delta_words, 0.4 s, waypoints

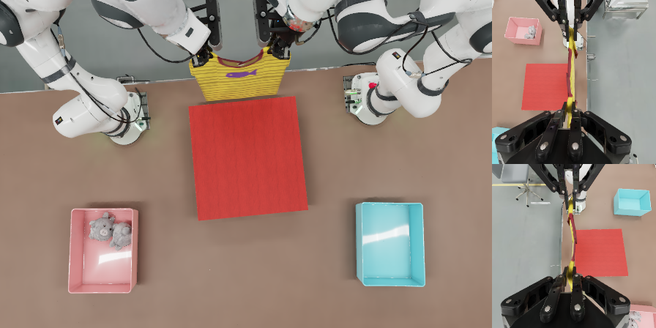R -107 946 393, 28 96 3, 9 0 -100, 12. L 69 947 410, -27 96 -3, -10 0 99, 11. Camera 1519, 0 100 9, 100 0 0

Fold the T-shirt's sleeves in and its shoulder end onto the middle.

R right 0 tipaway 0 close 11 L right 0 close 11
